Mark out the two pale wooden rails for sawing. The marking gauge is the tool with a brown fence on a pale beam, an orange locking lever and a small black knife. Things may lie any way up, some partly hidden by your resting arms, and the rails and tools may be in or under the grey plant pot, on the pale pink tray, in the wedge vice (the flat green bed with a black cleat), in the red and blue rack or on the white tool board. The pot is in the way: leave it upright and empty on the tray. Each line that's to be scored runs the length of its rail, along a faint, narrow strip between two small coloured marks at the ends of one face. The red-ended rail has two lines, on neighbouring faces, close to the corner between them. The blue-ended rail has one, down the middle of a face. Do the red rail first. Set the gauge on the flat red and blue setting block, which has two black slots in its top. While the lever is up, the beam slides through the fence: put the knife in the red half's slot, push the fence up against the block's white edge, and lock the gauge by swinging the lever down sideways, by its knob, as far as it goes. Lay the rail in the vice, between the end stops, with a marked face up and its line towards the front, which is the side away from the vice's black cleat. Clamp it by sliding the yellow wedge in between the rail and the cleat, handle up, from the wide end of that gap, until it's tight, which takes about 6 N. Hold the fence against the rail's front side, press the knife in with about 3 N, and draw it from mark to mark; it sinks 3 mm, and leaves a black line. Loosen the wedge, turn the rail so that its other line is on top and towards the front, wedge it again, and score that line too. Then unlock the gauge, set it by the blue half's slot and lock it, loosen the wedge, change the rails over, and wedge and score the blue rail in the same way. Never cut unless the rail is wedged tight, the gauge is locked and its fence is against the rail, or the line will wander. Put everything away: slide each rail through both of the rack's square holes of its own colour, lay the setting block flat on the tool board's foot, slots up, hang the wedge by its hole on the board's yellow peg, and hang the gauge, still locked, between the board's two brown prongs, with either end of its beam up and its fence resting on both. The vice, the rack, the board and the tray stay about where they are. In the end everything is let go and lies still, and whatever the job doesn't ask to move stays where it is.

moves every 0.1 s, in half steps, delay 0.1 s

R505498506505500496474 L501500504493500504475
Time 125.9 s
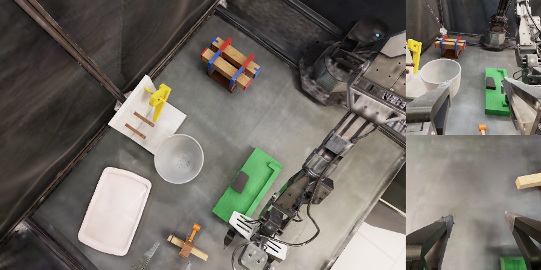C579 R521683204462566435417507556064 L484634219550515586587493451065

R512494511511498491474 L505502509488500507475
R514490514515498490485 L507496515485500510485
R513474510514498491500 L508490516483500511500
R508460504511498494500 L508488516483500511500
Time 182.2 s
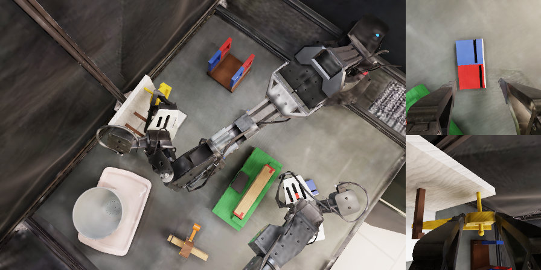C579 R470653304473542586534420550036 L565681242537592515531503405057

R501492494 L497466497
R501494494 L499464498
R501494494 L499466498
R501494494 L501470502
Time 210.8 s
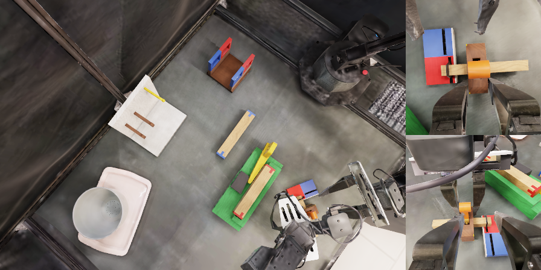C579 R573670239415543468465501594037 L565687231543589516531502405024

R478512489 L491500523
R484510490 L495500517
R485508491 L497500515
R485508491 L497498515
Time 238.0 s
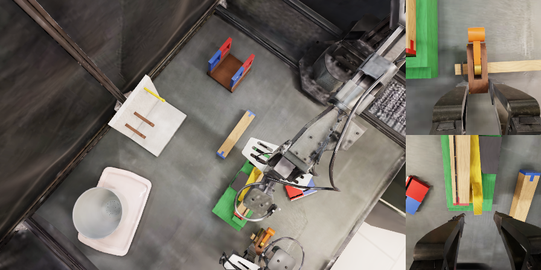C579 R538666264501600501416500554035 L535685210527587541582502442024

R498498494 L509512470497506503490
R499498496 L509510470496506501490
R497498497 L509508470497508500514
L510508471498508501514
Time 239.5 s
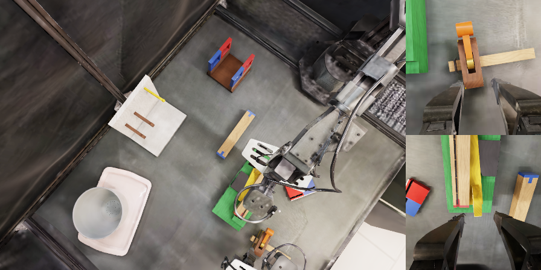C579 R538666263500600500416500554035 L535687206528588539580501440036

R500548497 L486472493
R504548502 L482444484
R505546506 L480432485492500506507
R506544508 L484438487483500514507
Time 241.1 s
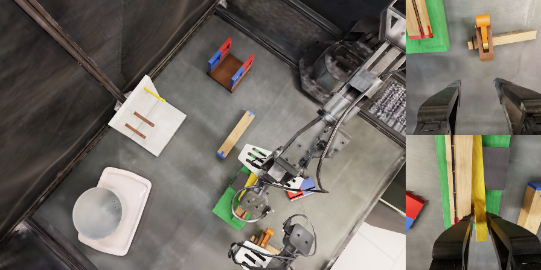C579 R537676261499600498416500554012 L529669208497600501579503439043

R511508520 L503490513
R513508523 L503492510
R514510527505500496490 L502494506
R513510525505500496490 L500498503
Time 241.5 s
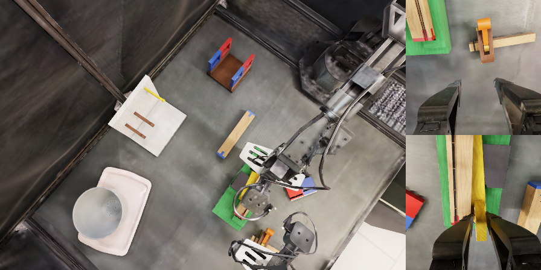C579 R538676262498600497415500553012 L530668209498600502579503439043

R511510522505502496490
R505510516
R504510512
R504510512
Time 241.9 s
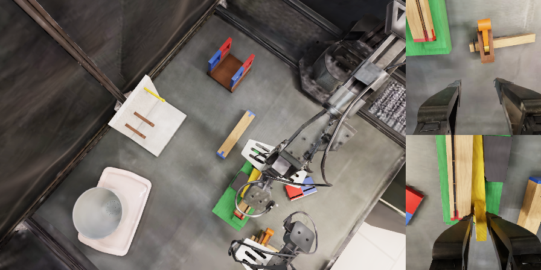C579 R539676264498600497415500553012 L530668209498600502579503439043

R504510512
R504510512
R504510512
R504510512
R512508527
R519504539
R516504536
R514502533
R513504531
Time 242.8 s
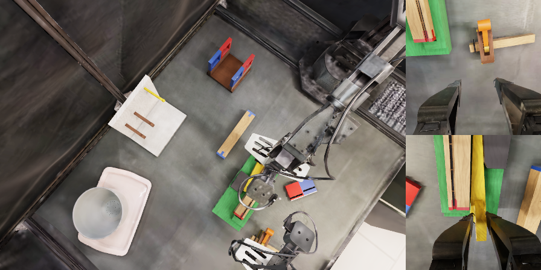C579 R541676268499600498416500554012 L530668209498600502579503439043

R510504531
R507502528
R504502520
R504502520
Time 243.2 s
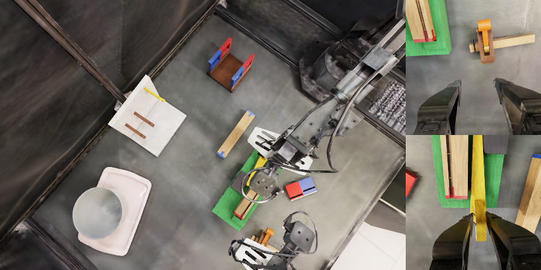C579 R543676271500600498416500554012 L530668209498600502579503439043

R504504520
R505504522
R505504519
R501504514
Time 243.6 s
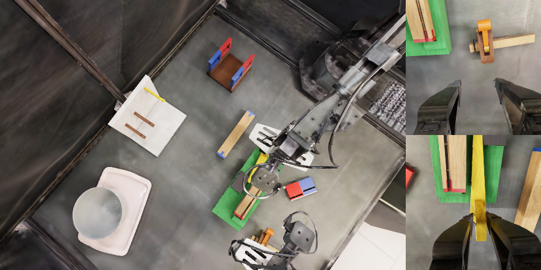C579 R544676274499600498416500554012 L530668209498600502579503439043

R499504511
R499504508
R499504508
R499504508502500499518
R499504508502500499518
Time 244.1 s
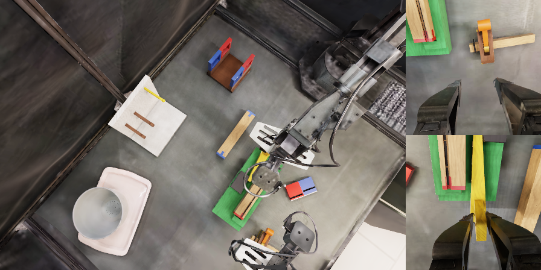C579 R544677274499600498416500554013 L530668209498600502579503439043

R499502506502500499514
hold
hold
R499500496
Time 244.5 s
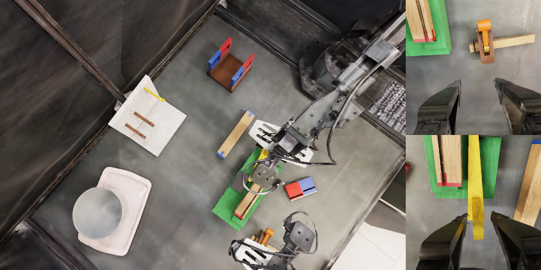C579 R544677276500600499416501554028 L530668209498600502579503439043

R499500496
hold
R499498496
R499498496
R499498496
R499498496
R499498496
R497498497
hold
R499472498
R499444498
R501426502497504503500
R500422503493510504500
R501440507488516504500 L496494529
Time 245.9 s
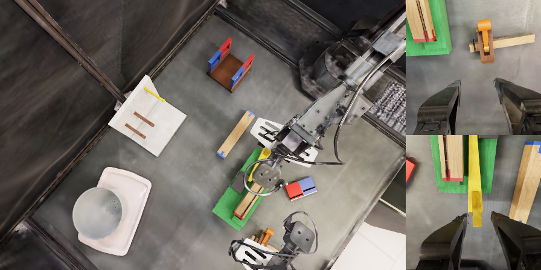C579 R544669275500600499416501555028 L530668209498600502579503439043

R500458513485524504500 L491490559
R500472516485524504500 L490490570
R501482523487526503500 L490494576
R503488529487526503500 L492492576
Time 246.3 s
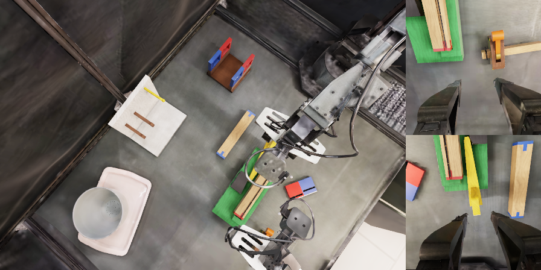C579 R544662276496599491423503563028 L528666218499600502579502439043

R504490527488524502500 L493492568
R504492527490522503500 L494506559
R505494525490522503500 L498518551
R505496525491518502500 L500524544
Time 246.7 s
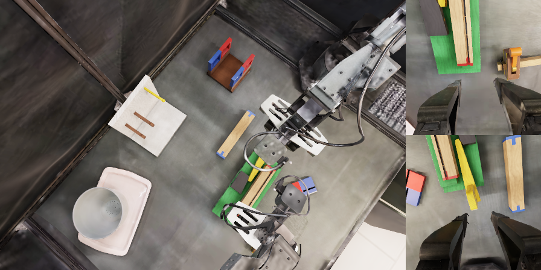C579 R544659279492598484431506572028 L526665229498600502579503439043

R502498522493516501500 L500522538
R502500519494514499500 L504518530
R504500520494514499500 L505512519
R504498520493514501500 L506508511
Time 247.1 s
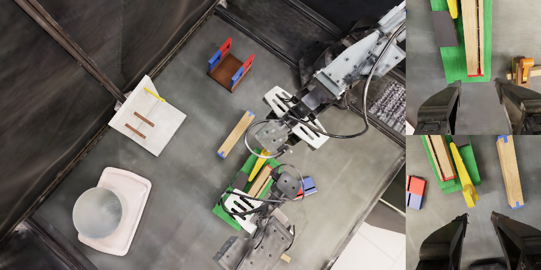C579 R544657281489597479437509577028 L525668234498600502579503439043

R502498522493516501500 L506506508
R503498523494516499500 L507504505
R503498523494516499500 L505504503
R504500520494512499500
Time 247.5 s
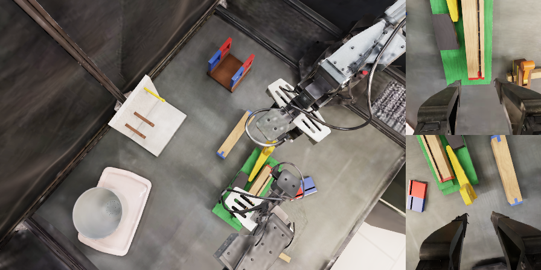C579 R544655284486596476442512581028 L525669235498600502579502439043

R503504516497508500500
R503508510
R504510507
R504510507
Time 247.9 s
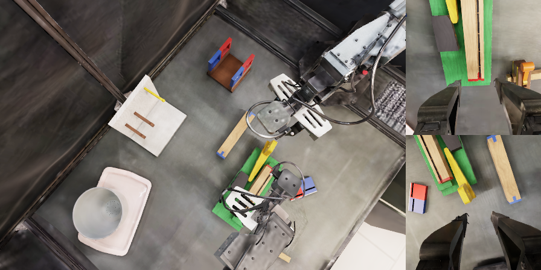C579 R544655285484595474445513582028 L526669235498600502579502439043

R504510507
R502506506
R500502503
hold
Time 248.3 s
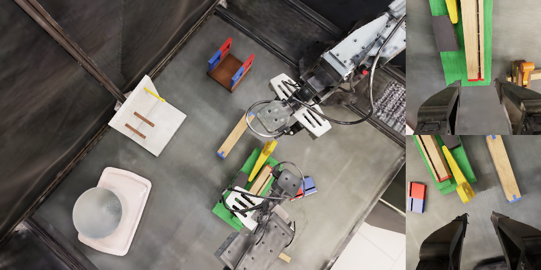C579 R545655286485595474446513583028 L526669235498600502579502439043

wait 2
L498520501
L497536503
L496540501
L493540498
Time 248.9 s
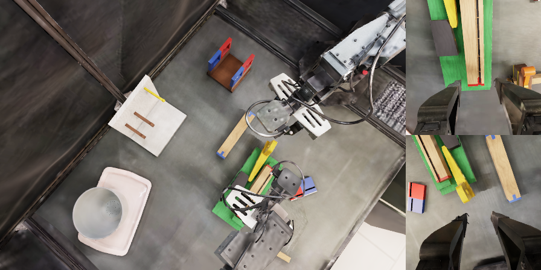C579 R545655286485595474446514583028 L526671236500600503579502439043

L491536495
L492532494
L492522494
L492522494
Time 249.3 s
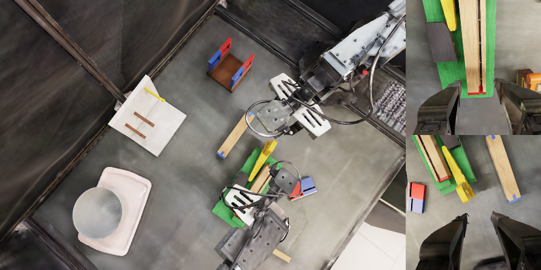C579 R545655286485595474446514583028 L526676236500600503579502439043

L491522495
L491524495
L491526495
L491522495
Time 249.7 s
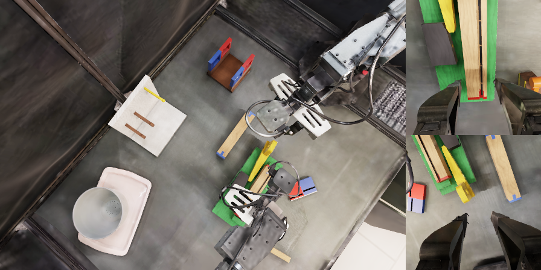C579 R545656286485595474446514583028 L526679236500600503579502439043

L492516494
L491512492
L491510492
L492506494
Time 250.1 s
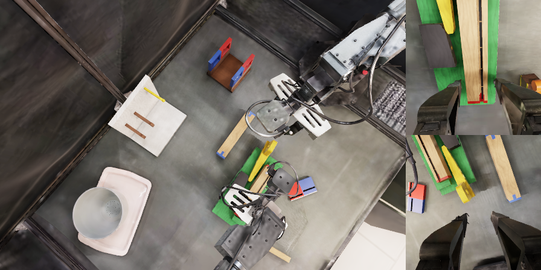C579 R545656286485595474446514583028 L526680236500600503579502439043

L492508494
L492508494
L492506494
L495502497
L495502497
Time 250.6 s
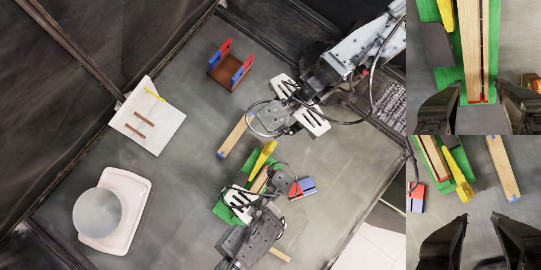C579 R545656286485595474446514583028 L526681236499600502579502439043

L495504497500500500460
L495502497500500500460
L494502499500500500469
L499502496498500501472
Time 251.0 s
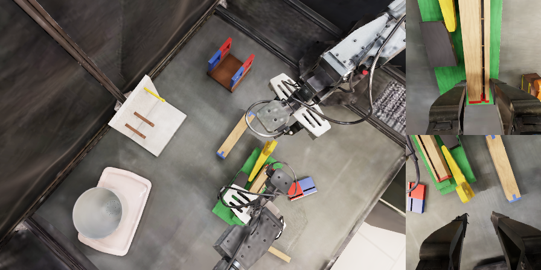C579 R545656286485595475446513583028 L526681236500600502579502439028

L497502497500500500472
L497502497500500500472
L496502495
L497502497
hold
L499502496
L499502496
L499502496
L497502497
L496504495
L497502497
R489474493490514503530 L497476497
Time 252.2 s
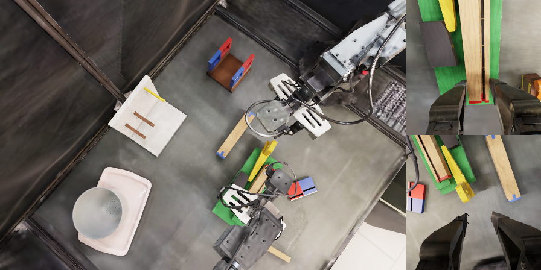C579 R545656286485595475446513583028 L526681236500600503579502439028

R479448484481528505530 L497452497
R471432480475536510518 L499430496
R468426477473536514500 L502412499
R471430477471534516500 L503408500513488494490
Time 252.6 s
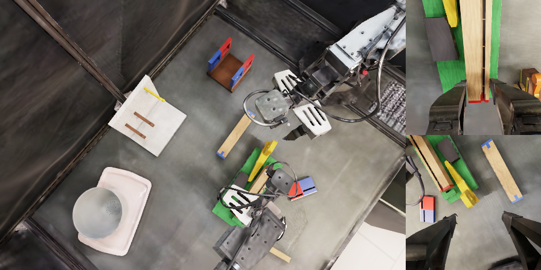C579 R542650284478593469461521590057 L524676235498600501579502439028

R472434479473534514500 L509410508528478490490
R472438479471534516500 L511414514537472485490
R475442476473532514500 L513422510537474485490
R475446476473532517500 L512446505524452483490
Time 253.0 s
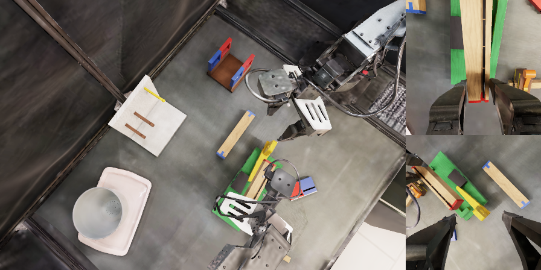C579 R538641282464585462482533592058 L524664237500599514587507452028

R477452478474532516500 L508466501511430478490
R478460479474532516500 L506480501502420477490
R479468481476532515500 L506482501499418477490
R476482481476530515500 L506464511512436477490
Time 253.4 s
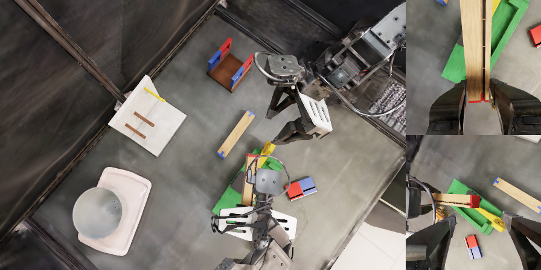C579 R534634279449576459501548588058 L525661237502598521600499494028

R476492481479530515500 L505446519525456480490
R474510480479530515500 L506434529535470479490
R471526477480530516500 L508432532538474480490
R479522484490514513500 L512440537536476478490
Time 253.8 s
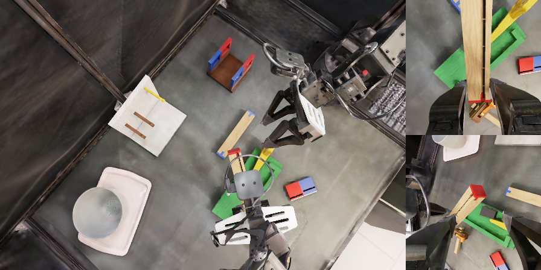C579 R529633276435565461518563576058 L524655241505594534596486524028

R491510489502500509500 L511448542535476479490
R499502496504496505500 L512456550535478477490
L512464552535478477490
L513472551532482476490
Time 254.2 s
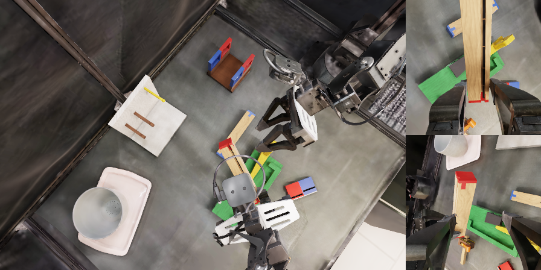C579 R527635275431562462519566573058 L525649249509584553588468536028

L510480546529486479490
L506486539524488483490
L503486526517494489490
L502492522514496491490
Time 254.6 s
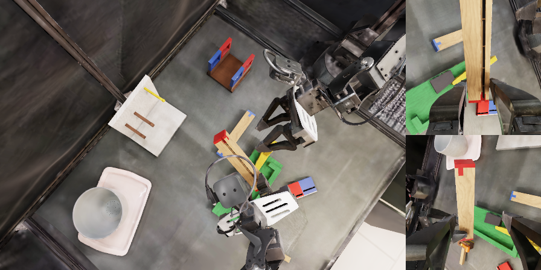C579 R527635275431561462518565573058 L527647256513574566579452539028

L502496522512496493490
L501498523512494493490
L499502521512494493490
L499504521512494493490
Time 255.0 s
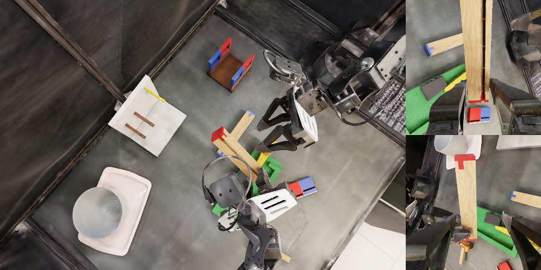C579 R527635275431561462518565574058 L528647258514569571574445539028

L499506521511496494490
L501504517509498498490
L499502511
L498500507
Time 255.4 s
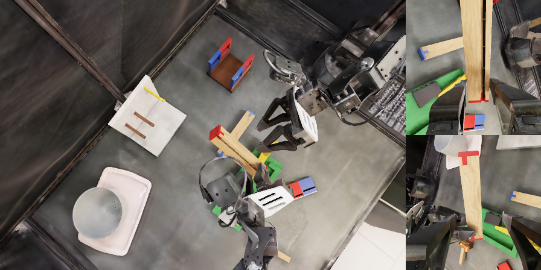C579 R527635275431561462518565574058 L528648261515565575570440538028

L499500506
L501500504
L499500506
L500498503
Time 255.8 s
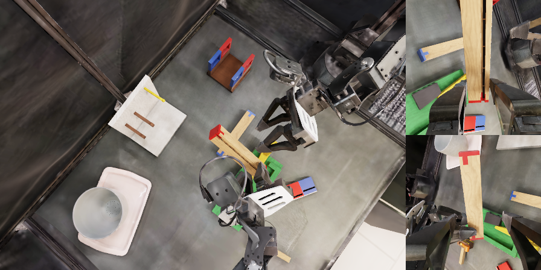C579 R527635275431561462518565574058 L528648261515564575570440538028

L500496503
hold
hold
R487508490503498503500
R476514481504496505500
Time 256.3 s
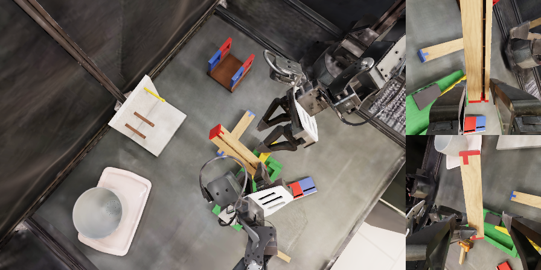C579 R527635274430561462517565574058 L527648261514564575571440537028

R472520479504498505500
R475512485503500503500
R477504488
R477502491
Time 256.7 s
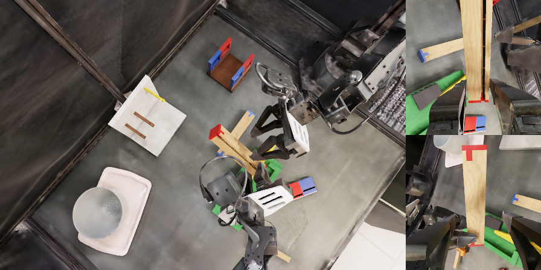C579 R524640271431562462513562577058 L527648261514564575571440537028

R477498493
R478500495
R479498494496504501500
R478498492
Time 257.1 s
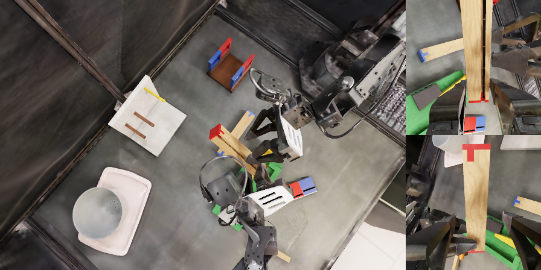C579 R522642270431562463513562578058 L528648262515564575571440537028

R481496495
R483492498496504501500
R487490500
R488488502496504501479
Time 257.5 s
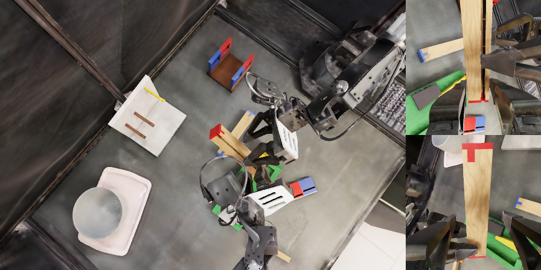C579 R521643269431562463513562578058 L528648262515564575571440537028

R491488502496504501479
R491488502497504503488
R493488501
R496492501
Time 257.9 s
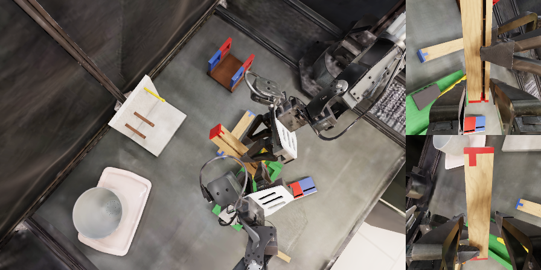C579 R520642269430561463514563577038 L528648262515564575571440537028

R497496500
hold
R498500501500500500463
R501500502500500500463
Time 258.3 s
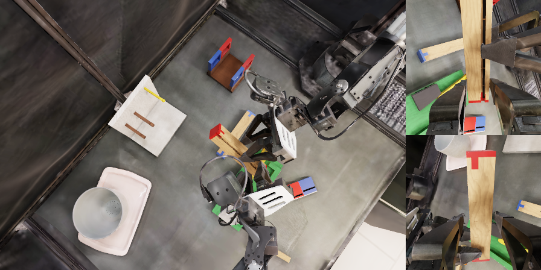C579 R519642269430561463514563577033 L528648262515564575571440537028

R500500500499500498473
R500502500500500500473
R500500500500500500473
hold
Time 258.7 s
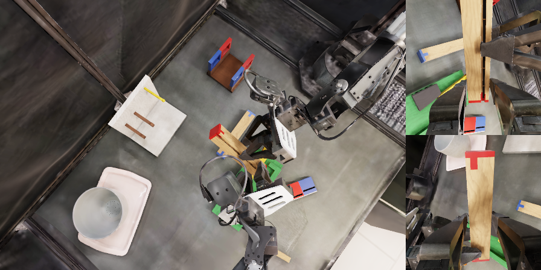C579 R519642269430561463514563577028 L528648262514564576571440537028

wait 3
L500500500500500500514
L500500500500500500510
L500500500500500500508
hold
hold
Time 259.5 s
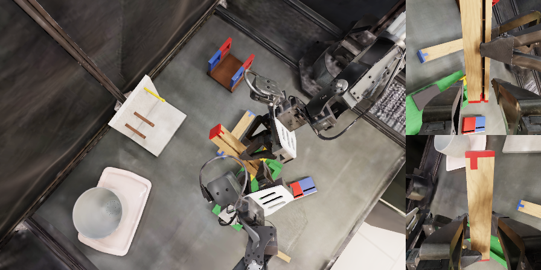C579 R519642269430561463514563576028 L528648262514564576571440537037

hold
L497488484
L493476469
L490464456
L494462445
R505514488509486498490 L500494433496514508507
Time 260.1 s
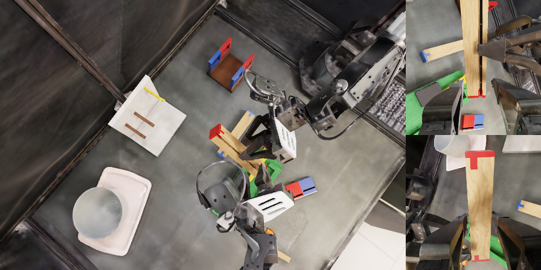C579 R519642269430561463514563576028 L526643258514563576570440538037

R512528477518474493490 L504524422494528518507
R516536469524468491490 L507542417493534523500
R515532467522468489490 L509546413493536523500
R508520478514480491490 L506532438494524515500
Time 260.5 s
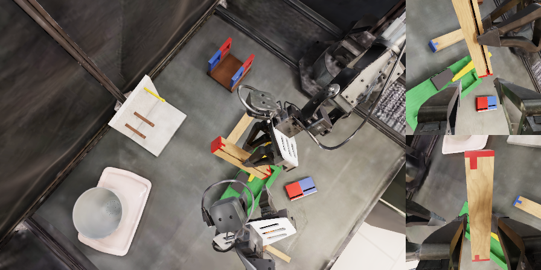C579 R522647265438568460502552585028 L526646247518567572581449527043

R508518478511482491490 L505532437494524515500
R509522477516476492490 L504536429494528518500
R506516482512480493490 L503530441496522514500
R508516481514480491490 L507532435494526515500
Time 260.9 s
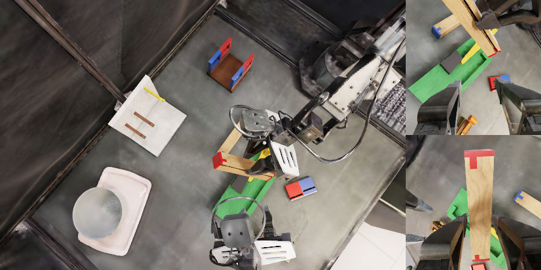C579 R524651261448575459491543590028 L528650237522571568590458515043

R508518478518476490490 L504540429495530519500
R509514482513482494490 L503532443494522515500
R510516481515478493490 L503536438495524517500
R513518474519472492490 L503540431494528521500
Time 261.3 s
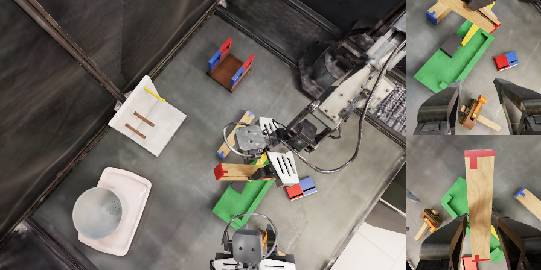C579 R525654258456581461481534592028 L529655228524574563595468501043

R514522470522466489490 L504550419493536526500
R516522469522466489490 L505550418492536525500
R519524469522464489490 L504554422492536525500
R519524469522464489490 L502556426493536526500
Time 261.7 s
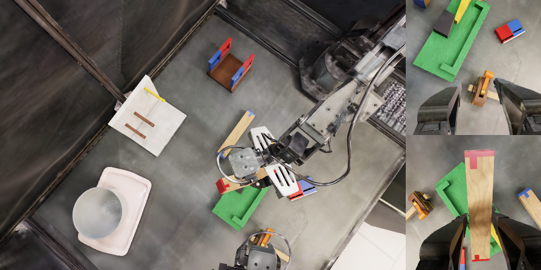C579 R527659254468589466463522591028 L531661217526579556597482482043

R519524469522464489490 L502558433493536526500
R517524470524466488490 L505564439492534528500
R517524470524464491490 L505570455492534528500
R517524473521466491490 L505572468492532528500
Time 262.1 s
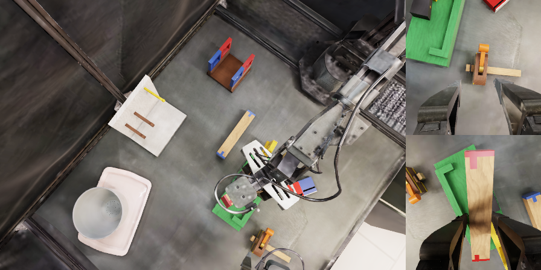C579 R529664250481595475445511583028 L532669208525584548592495460043

R513514481513476494490 L501554479492522519500
R510514484513478494490 L500530487494508508500
R510516484515476493490 L501514489
R511516486515478493490 L499510493
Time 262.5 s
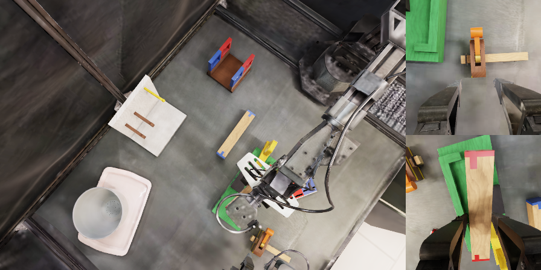C579 R530669248489598484433504574028 L533676205522588542586503449043

R508512488512482496490 L501508494
R507508489507484496490 L501508494
R505508491506486498490 L497508497
R505506491506488498490 L497504497
